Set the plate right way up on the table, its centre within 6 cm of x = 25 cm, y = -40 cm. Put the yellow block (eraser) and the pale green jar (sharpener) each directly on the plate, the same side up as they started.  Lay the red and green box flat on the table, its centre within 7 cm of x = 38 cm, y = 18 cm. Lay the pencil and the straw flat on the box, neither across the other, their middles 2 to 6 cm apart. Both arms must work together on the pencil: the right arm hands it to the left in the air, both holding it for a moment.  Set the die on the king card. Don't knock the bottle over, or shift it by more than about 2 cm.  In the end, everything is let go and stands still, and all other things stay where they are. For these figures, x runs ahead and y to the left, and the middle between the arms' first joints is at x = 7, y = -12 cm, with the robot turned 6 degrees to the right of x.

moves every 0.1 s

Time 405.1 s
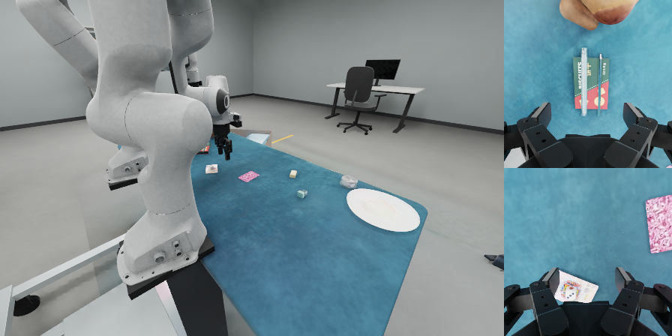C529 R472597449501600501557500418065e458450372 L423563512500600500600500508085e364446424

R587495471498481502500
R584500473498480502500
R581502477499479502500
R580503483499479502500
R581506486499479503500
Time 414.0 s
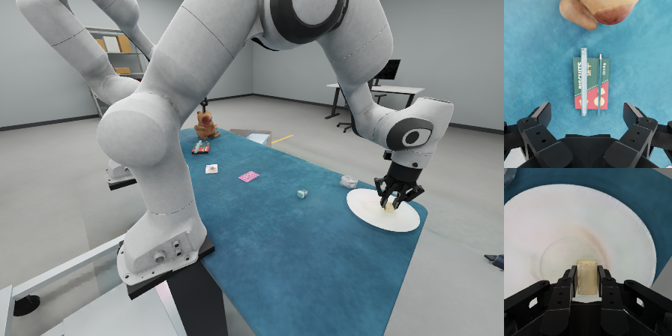C529 R617606374499600499593500464022e518481358 L423563512500600500600500508085e364446424

R503505502
R502501500
hold
R499497499
R499497500
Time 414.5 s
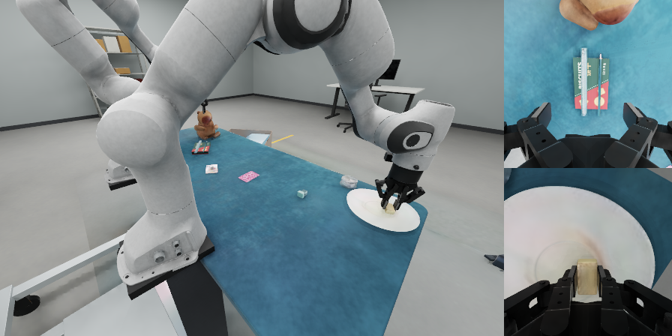C529 R618608375500600500593500464022e519483358 L423563512500600500600500508085e364446424

R498498500
R497498500
R497498500
R497498500
R497498499
R497498499
R497498499
R497498499
R497498499
R497498499
R497499499
R497499499
R498499499
hold
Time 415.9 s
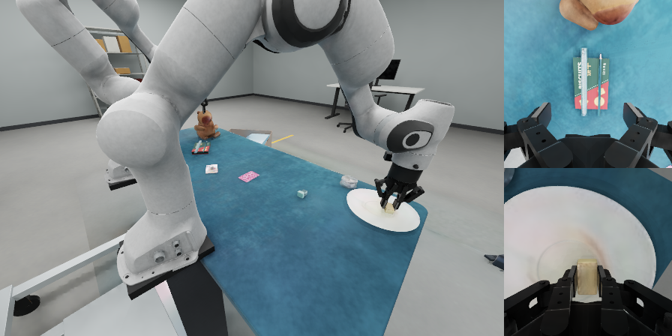C529 R617608375500600500593501464022e518482357 L423563512500600500600500508085e364446424

hold
hold
hold
hold
R501501500500500500532
R501501500500500500532
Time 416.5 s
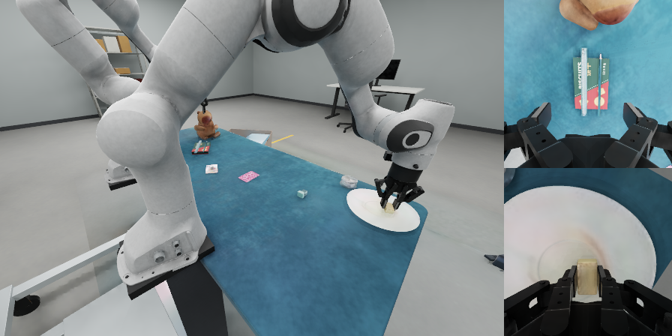C529 R617607375500600500593501464027e518482357 L423563512500600500600500508085e364446424

R501501500500500500532
R501501500500500500521
R501501500500500500508
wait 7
R501490500
R501479500
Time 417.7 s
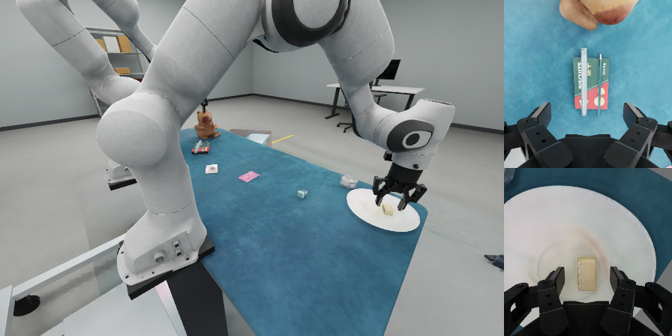C529 R617607375500600500593501464054e518481357 L423563512500600500600500508085e364446424

R487465504500501500512
R474454509499503500512
R450462516499508500510
R428475522499514500500
R413489525499518500500
